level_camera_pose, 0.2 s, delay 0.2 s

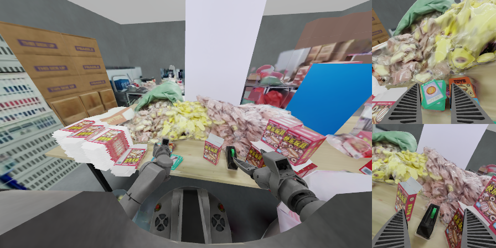R 289 374 357, 2 33 94, 95 -30 9, 119. L -182 516 596, -26 39 88, 94 32 14, 65. Base. Camera 599, 0 50 87, 100 0 0
R572594339502533594595470509119 L454629399474539588594532514065 B500500500

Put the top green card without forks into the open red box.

L452631399468544584595519526066
